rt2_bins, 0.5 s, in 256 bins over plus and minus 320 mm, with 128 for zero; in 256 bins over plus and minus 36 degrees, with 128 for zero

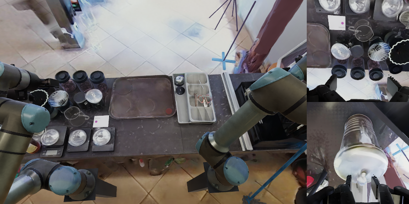R 553 -949 251, 33 -47 -82, 82 58 0, 38. L 372 448 415, 46 1 -89, -2 100 0, 88. Camera -103 1 1059, 50 -3 -87, -5 -100 0

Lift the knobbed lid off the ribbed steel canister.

0 129 127 126 129 129 128 255 128 128 128 128 128 128 0
